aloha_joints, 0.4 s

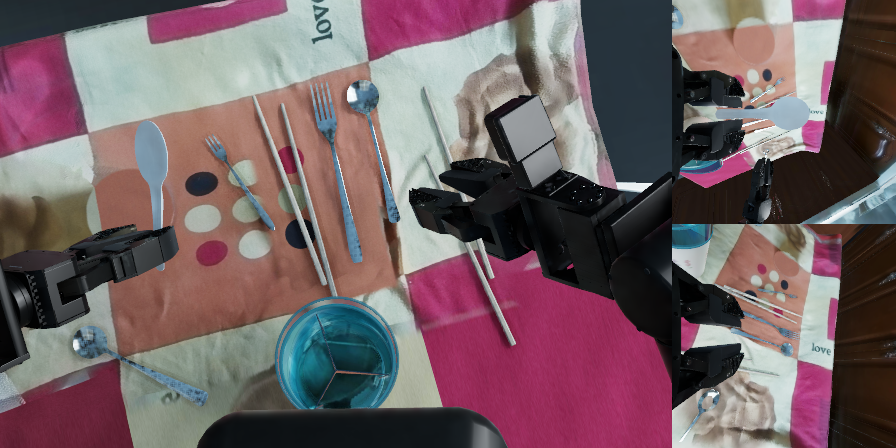R joints 14 -20 -6 -139 -40 82 -1, 348 -173 120, 50 37 -79, 34 -92 -22, 25. L joints -3 51 -6 -119 104 64 18, 356 128 197, 28 -68 -68, -34 -73 59, 18. Camera 151 -6 1143, 18 -5 -98, -26 -97 0
[-0.054, 0.894, -0.108, -2.069, 1.814, 1.117, 0.312, 0.22, 0.249, -0.355, -0.107, -2.421, -0.700, 1.434, -0.016, 0.30]

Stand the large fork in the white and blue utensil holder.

[0.095, 0.940, -0.085, -2.090, 2.489, 0.913, 0.643, 0.00, -0.083, -0.428, -0.012, -2.091, -1.312, 1.556, -0.539, 0.29]
